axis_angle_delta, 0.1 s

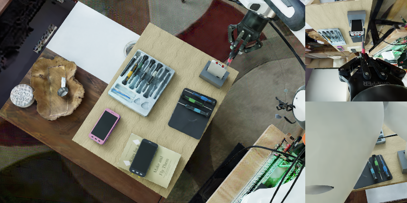R 427 -326 497, -10 70 -70, -99 -10 4, 11. Camera 331 192 1643, 16 -17 -97, -74 -68 0

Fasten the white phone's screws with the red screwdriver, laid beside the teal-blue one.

position: 1.0 -0.2 0.5; rotation: 0.38 -0.72 0.58 3.5; gripper: 0.0
